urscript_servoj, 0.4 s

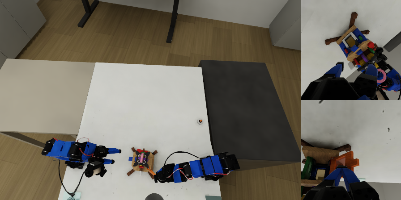R joints -1 -20 44 27 93, -61 -73 73, -14 61 -78, -97 -23 0, 0. L joints -3 -66 47 61 50, -6 122 144, -4 -73 -68, 71 -51 49, 45. Camera -90 -19 824, 47 2 -88, 8 -100 2
servoj([-0.0168, -0.3444, 0.7721, 0.4755, 1.6209]) # right
rq_move(255) # right
servoj([-0.0610, -1.1473, 0.8281, 1.0683, 0.8800]) # left
rq_move(153) # left

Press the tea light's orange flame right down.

servoj([0.0893, -0.4194, 0.6468, 0.7100, 1.6232]) # right
rq_move(152) # left
